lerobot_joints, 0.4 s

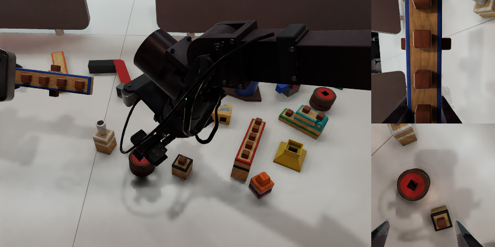R joints 54 112 93 -48 3 7, 276 65 96, 22 27 -94, 73 -68 -2, 73. L joints 25 81 60 -33 43 119, 368 339 169, 65 -45 -61, -64 10 -76, 31. Camera -74 40 533, 68 -2 -74, 0 -100 2
{"right_j1.pos": 54.5, "right_j2.pos": 112.3, "right_j3.pos": 92.8, "right_j4.pos": -48.5, "right_j5.pos": 3.5, "right_j6.pos": 6.5, "right_grip.pos": 83, "left_j1.pos": 24.9, "left_j2.pos": 81.4, "left_j3.pos": 60.2, "left_j4.pos": -32.5, "left_j5.pos": 43.0, "left_j6.pos": 119.2, "left_grip.pos": 36}

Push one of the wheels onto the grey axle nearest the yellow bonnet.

{"right_j1.pos": 56.3, "right_j2.pos": 119.6, "right_j3.pos": 101.2, "right_j4.pos": -51.9, "right_j5.pos": 5.8, "right_j6.pos": 9.7, "right_grip.pos": 82, "left_j1.pos": 26.1, "left_j2.pos": 85.6, "left_j3.pos": 61.4, "left_j4.pos": -24.2, "left_j5.pos": 49.5, "left_j6.pos": 119.9, "left_grip.pos": 0}
